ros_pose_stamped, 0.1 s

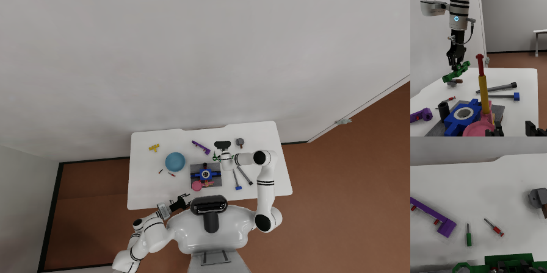R 380 -139 171, 29 -8 -95, -5 -100 7, 22. L 134 120 158, 40 -86 -31, -92 -39 -11, 37. Camera 74 11 1396, 36 -2 -93, -10 -100 -1
right_pose: {position: {x: 0.3804, y: -0.1389, z: 0.1705}, orientation: {x: 0.988, y: -0.022, z: 0.148, w: 0.038}}
right_gripper: {position: 0.0219}
left_pose: {position: {x: 0.1341, y: 0.1196, z: 0.1583}, orientation: {x: 0.656, y: -0.474, z: 0.512, w: 0.288}}
left_gripper: {position: 0.0372}

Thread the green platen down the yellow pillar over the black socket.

right_pose: {position: {x: 0.3730, y: -0.1190, z: 0.1909}, orientation: {x: 0.989, y: 0.050, z: 0.137, w: 0.018}}
right_gripper: {position: 0.0000}
left_pose: {position: {x: 0.1342, y: 0.1196, z: 0.1585}, orientation: {x: 0.656, y: -0.474, z: 0.512, w: 0.288}}
left_gripper: {position: 0.0384}
